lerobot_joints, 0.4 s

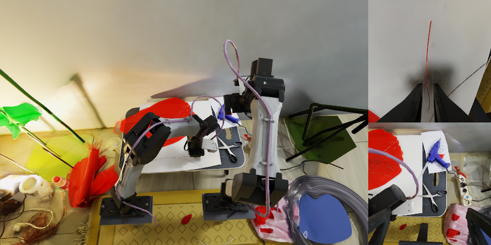R joints -13 73 90 -79 -7 -12, 270 -248 321, 47 3 -88, 3 -100 -1, 90. L joints -53 120 80 -51 0 33, 227 -88 28, -1 1 -100, -100 -8 1, 13. Camera -180 -35 902, 56 -1 -83, -4 -100 -2
{"right_j1.pos": -12.5, "right_j2.pos": 73.4, "right_j3.pos": 90.1, "right_j4.pos": -79.5, "right_j5.pos": -7.2, "right_j6.pos": -12.5, "right_grip.pos": 100, "left_j1.pos": -52.7, "left_j2.pos": 120.2, "left_j3.pos": 80.0, "left_j4.pos": -50.8, "left_j5.pos": 0.0, "left_j6.pos": 32.8, "left_grip.pos": 14}

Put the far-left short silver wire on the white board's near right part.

{"right_j1.pos": -12.5, "right_j2.pos": 73.4, "right_j3.pos": 90.1, "right_j4.pos": -79.5, "right_j5.pos": -7.2, "right_j6.pos": -12.5, "right_grip.pos": 100, "left_j1.pos": -44.1, "left_j2.pos": 115.9, "left_j3.pos": 81.8, "left_j4.pos": -56.7, "left_j5.pos": -0.3, "left_j6.pos": 43.9, "left_grip.pos": 15}
